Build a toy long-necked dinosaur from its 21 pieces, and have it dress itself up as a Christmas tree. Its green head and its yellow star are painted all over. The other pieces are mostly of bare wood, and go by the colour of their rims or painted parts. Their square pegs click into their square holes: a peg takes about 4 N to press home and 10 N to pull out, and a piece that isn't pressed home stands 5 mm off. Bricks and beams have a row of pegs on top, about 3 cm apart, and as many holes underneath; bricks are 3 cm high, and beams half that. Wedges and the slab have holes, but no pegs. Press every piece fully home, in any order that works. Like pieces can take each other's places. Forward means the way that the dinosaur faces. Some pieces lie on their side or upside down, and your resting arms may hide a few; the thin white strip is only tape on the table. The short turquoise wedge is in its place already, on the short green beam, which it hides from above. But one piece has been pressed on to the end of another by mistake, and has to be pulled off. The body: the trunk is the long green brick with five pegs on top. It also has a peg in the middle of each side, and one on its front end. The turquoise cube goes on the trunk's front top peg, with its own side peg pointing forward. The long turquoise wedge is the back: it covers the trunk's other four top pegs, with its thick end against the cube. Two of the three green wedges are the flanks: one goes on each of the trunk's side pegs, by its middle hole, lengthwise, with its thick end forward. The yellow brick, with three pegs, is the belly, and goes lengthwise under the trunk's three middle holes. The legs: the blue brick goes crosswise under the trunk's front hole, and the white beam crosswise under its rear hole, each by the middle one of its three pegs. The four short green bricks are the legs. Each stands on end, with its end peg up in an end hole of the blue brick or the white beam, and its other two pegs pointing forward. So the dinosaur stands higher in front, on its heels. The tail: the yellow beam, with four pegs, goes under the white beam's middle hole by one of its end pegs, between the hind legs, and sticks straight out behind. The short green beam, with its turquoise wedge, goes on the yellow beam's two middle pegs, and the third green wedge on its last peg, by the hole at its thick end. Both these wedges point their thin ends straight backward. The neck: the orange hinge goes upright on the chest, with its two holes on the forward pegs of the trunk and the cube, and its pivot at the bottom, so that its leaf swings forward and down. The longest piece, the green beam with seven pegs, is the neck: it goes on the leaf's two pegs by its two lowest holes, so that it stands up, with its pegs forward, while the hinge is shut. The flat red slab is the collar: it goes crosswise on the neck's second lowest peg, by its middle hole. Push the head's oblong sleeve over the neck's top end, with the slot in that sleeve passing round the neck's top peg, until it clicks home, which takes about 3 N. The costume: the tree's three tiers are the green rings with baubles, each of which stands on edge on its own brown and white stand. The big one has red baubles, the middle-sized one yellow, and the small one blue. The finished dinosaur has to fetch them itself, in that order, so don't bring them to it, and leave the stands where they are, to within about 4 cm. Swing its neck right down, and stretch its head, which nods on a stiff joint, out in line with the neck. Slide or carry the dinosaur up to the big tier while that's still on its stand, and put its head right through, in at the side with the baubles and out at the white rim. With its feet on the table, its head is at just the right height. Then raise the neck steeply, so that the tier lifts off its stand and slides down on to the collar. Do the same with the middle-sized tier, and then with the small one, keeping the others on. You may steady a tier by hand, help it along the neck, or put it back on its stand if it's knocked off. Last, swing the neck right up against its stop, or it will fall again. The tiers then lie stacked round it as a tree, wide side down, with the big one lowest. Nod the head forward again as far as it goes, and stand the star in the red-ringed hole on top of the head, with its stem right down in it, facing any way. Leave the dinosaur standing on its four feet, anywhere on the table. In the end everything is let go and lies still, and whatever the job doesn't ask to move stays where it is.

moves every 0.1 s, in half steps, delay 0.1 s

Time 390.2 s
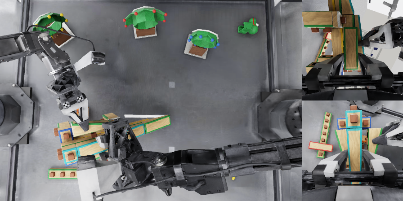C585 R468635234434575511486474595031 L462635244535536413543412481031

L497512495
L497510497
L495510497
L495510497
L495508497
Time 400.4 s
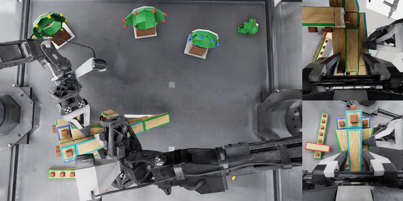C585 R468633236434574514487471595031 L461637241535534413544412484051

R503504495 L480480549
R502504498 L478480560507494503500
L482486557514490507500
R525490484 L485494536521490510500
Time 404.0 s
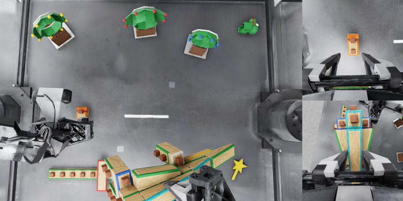C585 R508609214434574513487471595031 L446664248500597523600500499051

L505514511508498498500
L505512511506498499500
L504506507
L504502507
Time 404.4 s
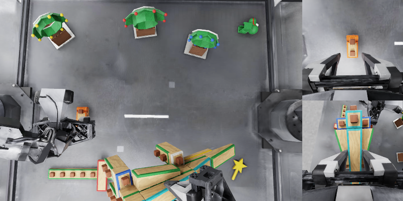C585 R508609214434574513486471595031 L447667249500597524600500500051

L504500507
L504500507
L502502508
L503500505
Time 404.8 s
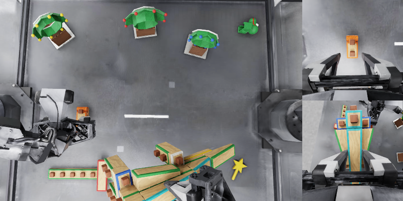C585 R508609214433574513486471595031 L447667249500597525600500500051

L503500503
hold
hold
hold
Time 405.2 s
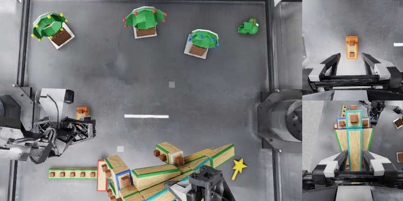C585 R508609214433574513486471595031 L447667250500597526600500500051

L501508504
L499514504
L501518506
L501520506
L500522508
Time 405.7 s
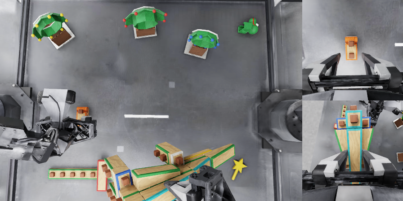C585 R508609214433574513486471595031 L447669250501597526600500499051

L500522508
L498514509
L498512509
L498514509
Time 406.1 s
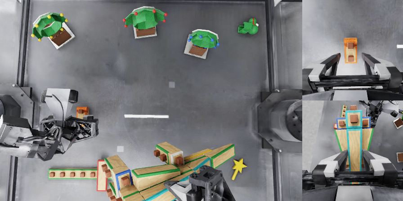C585 R508609214433574513486471595031 L448673250501597526600500499051

L499512506
L500514508
L500514508
L499514506
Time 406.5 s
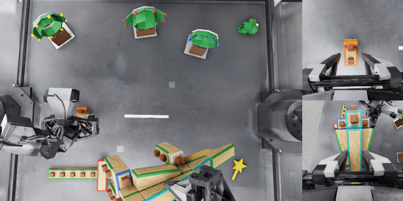C585 R508609214434574513486471595031 L448675251501597526600500499051

L499508506
L499504504
L499500504
L497500503
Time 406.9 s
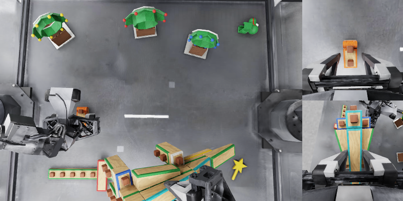C585 R508609214434574513486471595031 L448676252501597526600500499051

L497500503
hold
L498500502500500500460
L500500502500500500460
L500500500500500500462
L500500500500500500470
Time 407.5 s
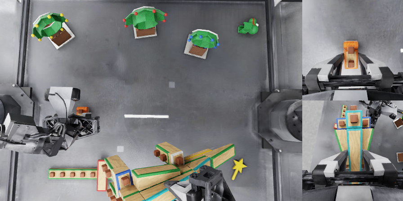C585 R508609214434574513486471595031 L448676252500597526600500500031

L500500500500500500470
L500500498500500500470
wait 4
R490512512496516501490 L502470500
R481520527495530503490 L500442500
R475528536493540504490 L505430505491496498490
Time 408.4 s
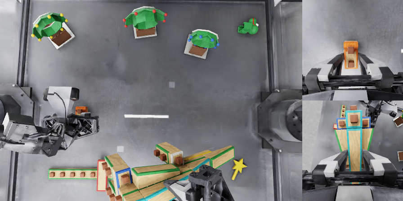C585 R507611216434574516495474596031 L446673252499597526600501500031

R473526543495540503490 L508430508483492498490
R472524541495542503490 L512436518472486494490
R470518539493542506490 L515438521465482491490
R470516539493542508490 L520440526462482486490
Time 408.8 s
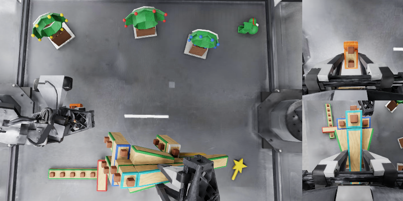C585 R503617223439574528517477596031 L446664254498599515600501504031

R470516539493540508490 L524438527461482480490
R470514539495540507490 L526438527460482478490
R470516539495542505490 L526440527460482478490
R470516539493542506490 L525444529461482482490
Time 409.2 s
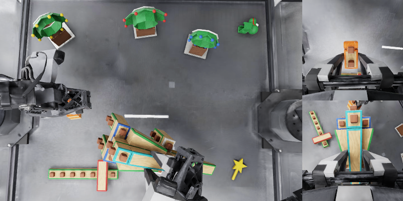C585 R498623230446575540541482589031 L448654259506599491599495515031

R472516539493542508490 L523444530459482482490
R472514541493542508490 L522444528459482482490
R474514540495542505490 L523444530459480482490
R472512541495544505490 L525444529460482484490
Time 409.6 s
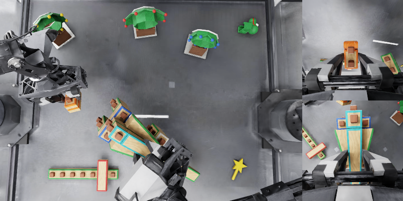C585 R493629238458576550566488574031 L450645264518592466595492529031

R474514540493544506490 L525446529460482484490
R476516538493542508490 L524448527458482487490
R474514539493542508490 L529446529458482487490
R483504526497528505490 L535440531460482484490
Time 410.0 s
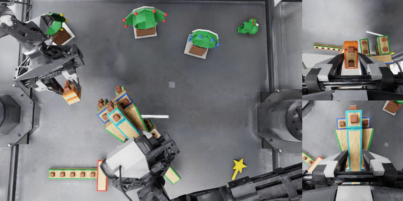C585 R489635245470577556583492555031 L453637269528580447591496541031

R494492511498514502490 L543434536461482482490
R500484502 L558434530469488482490
R499482494 L570438522481492486490
R500482498 L575444514487496488490
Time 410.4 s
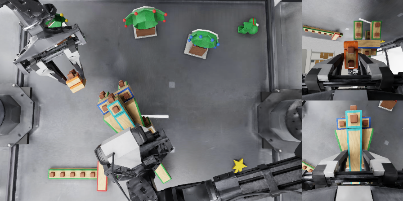C585 R488636247474577557586492550031 L459629274537568436587498549031

R501482496 L557458506492498492490
R502486498 L551472491496502493490
R502488498 L548478485499500494490
R500488498 L549482481
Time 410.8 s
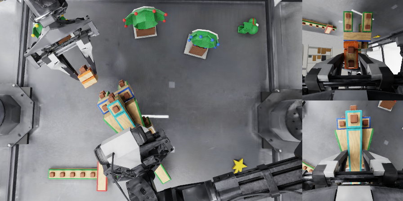C585 R488635247474577558587492549031 L467625275540564434586499551031

R499488496 L540484485501500494490
R500490500 L532488485501502494490
R500494500 L523490485501500494490
R500494500 L521490483
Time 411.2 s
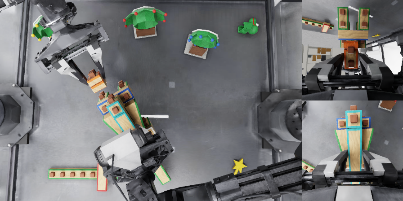C585 R488635247474577558587493549031 L472625272540564434586498550031

R500492500 L519494484
R500494502 L517494482
R500494500 L516496480
R500494502 L515496482
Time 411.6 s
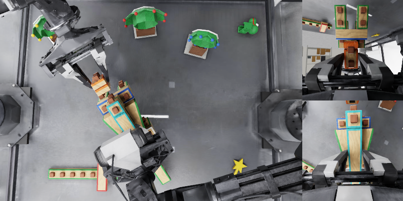C585 R488635247474577558587493549031 L474625270540564435586497551031

R500496502 L511496485
L508494490
L507492492
L507492492
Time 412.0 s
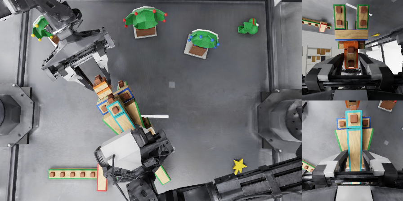C585 R488634247473577558587493549031 L475625269540564435586497551031

L507492492
L505492495
L505492495
L503494497
L502496500
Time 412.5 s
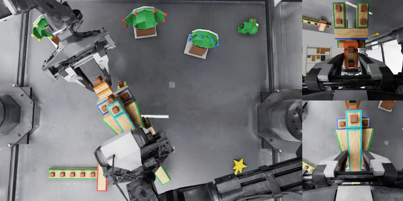C585 R488634247473577558587493549031 L476625269541563434586497550031

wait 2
L502500500
L502502500
L503502497
L505504495
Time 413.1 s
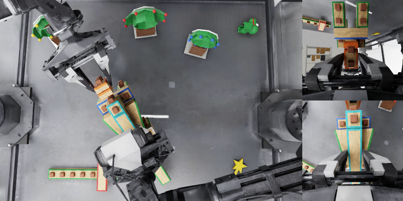C585 R488634247473577558587493549031 L476625268541563434586496551031

L503504493
L503506493
L501506496
L500506498
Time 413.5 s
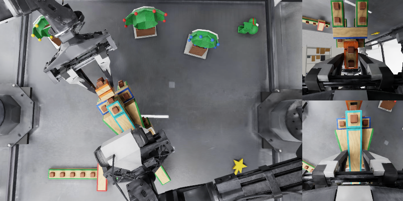C585 R488634247473577558587493549031 L477625268542563434586496551031

L500506498
L500506498
L499506496
L498506498
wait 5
L500502500498502498490
R498498502 L502504500
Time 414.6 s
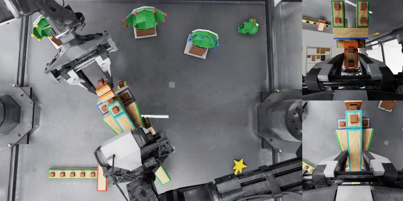C585 R488634247473577558587493549031 L477625267541563434586497551031

L501506496
L502504498
R498498502502500502490
L497500497500504500490
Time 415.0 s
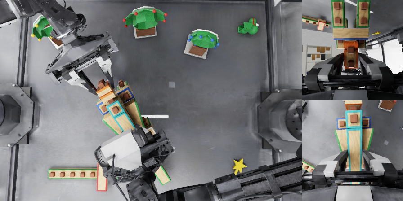C585 R488634247473577558587493549031 L477626267541562433586497550031

R500500502 L497500495
L499498496
L501496496498502498490
R502500502 L504496499500500498490
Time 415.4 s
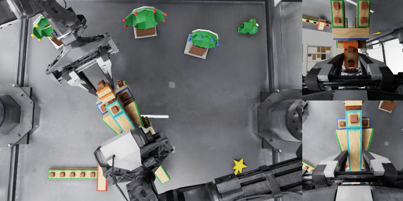C585 R488634247472576558586493550031 L477626266541561432587497550031

R500500500 L506496501500498498490
R499498504 L505500503502498500490
R499498504 L503502505
R497496505 L500500500
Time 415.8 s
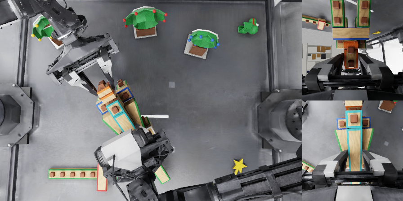C585 R488634247472576558587493549031 L477626266541561433586497550031

R499496504 L500500498502502500490
R498494511 L500502492
R495490515500502502490 L503502485
R494490522503502503490 L504504481500504500490
R494490522 L502502483
R493486526 L504502481
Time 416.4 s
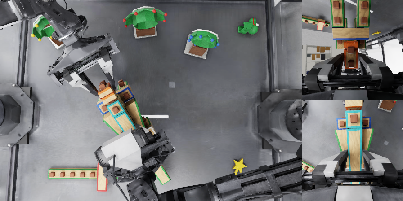C585 R488634247473577558587493549031 L478626266542562433586497551031

R493482532505504503490 L505502474498506500490
R492478537505506505490 L506504470498508500490
R491478541505506505490 L507504466498508500490
R488476548508506507490 L506504464498508500490
R487472552508506507490 L506504462496508501490
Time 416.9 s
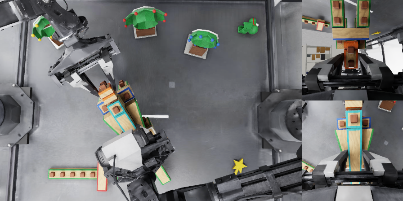C585 R488634247473577558587493549031 L478627266542562433586496551031

R486470558508506507490 L506504460496510501490
R487468562508508508490 L505504458496510501490
R486466567510508508490 L505504456496510501490
R487468570510510508490 L503502458496510501490
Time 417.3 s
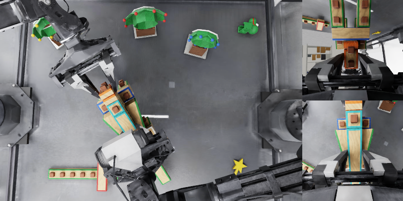C585 R488634247473576559587493549031 L478627265542561433587496550031

R486466575510510508490 L505502456496510501490
R500500500500500500490 L500500500500500500490
R500500500 L500500500
R500496508 L501502496
R500496508
R499498504 L500500498
R498498502 L498498502
R498498502
R498498502
R499498504
R497498505
R497498505
R499498504
R499498504
R499498504
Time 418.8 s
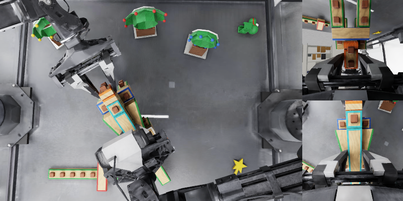C585 R488634247472576559587493549031 L478627265541561433587496550031

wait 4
L500502500500498500522
L500498500500498500522
L500500500500498500519
R501502494
R499502488
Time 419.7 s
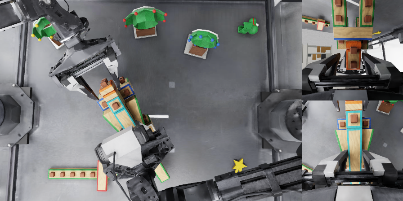C585 R488633249473575560587493548031 L478627265541561433587497550052

R499500488
R500502490
R500502490
R501502494
R499500494 L488480519
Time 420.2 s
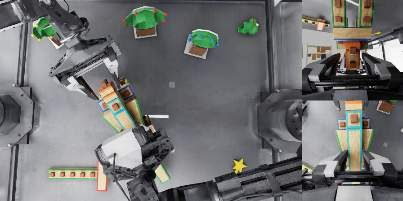C585 R488634248473576560587493549031 L478627265541561433587497550052

L478462538
L466450552
L459444558
R516488500 L447448548
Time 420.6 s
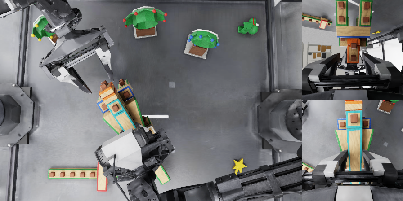C585 R488633248472576559587493549031 L473621271541561432587498550052

R535474503 L437452540
R550464503 L432454535
R539476502 L452466525
R542478503 L453490500510506500493
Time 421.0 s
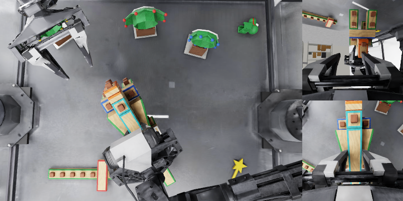C585 R492628248471576559587495549031 L463615277541561432586499551052

R548476504 L444510477515512503493
R554472505 L435520465517514504495
R556470504 L442536457518514506500
R555474506 L450548451520516508500
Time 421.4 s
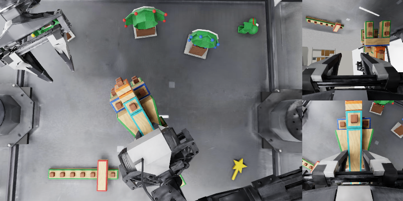C585 R501621248471576559587495549031 L452617272536568436589495546046

R554474505 L456556448520518508500
R538486504 L471540461513516505500
R521500504 L472542465513516505500
R509512502 L467552462518516506500
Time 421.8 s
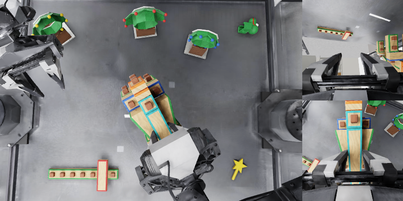C585 R507616248471576559587496549031 L446624264529575441592494538046

R505514503 L463560453522520507500
R507514503 L474546465515516505500
R505514503 L478546464513516505500
R503512503 L475554458516516509500
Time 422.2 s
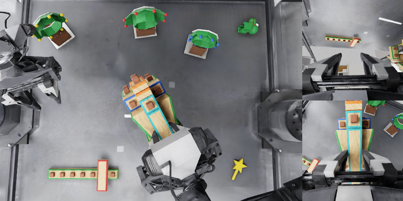C585 R507617248471576559587495549031 L441632257522582447595493529046

R502508502 L472562447519518510500
R500506500 L479546462514514509500
R500506500 L484546463515512511500
L487556458516512515500
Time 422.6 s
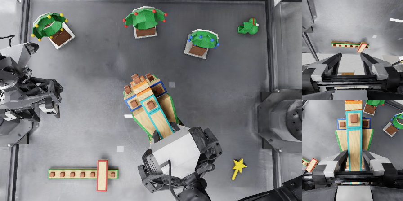C585 R508617248472576559587494549031 L438639250515587453597495522046

L486562446518516515500
L489548459515514511500
L495548460516514509500
L498554453518516508500
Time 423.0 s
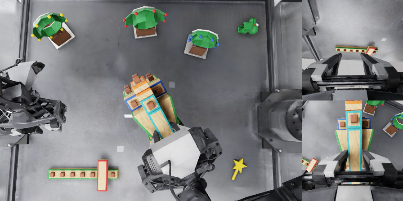C585 R508617248472576559587494549031 L436648241508592461599498515046

L501560438521520510500
L499546457516516507500
L518536459513514503500
L534534458511510504500
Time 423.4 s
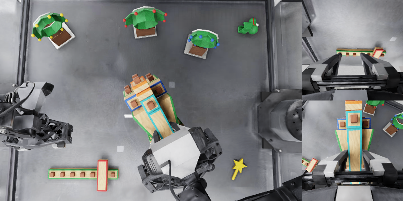C585 R508617248472576559587494549031 L437655232502595469600500507046

L549532444513514501500
L540520460508510498500
L550512469506506499500
L565506471
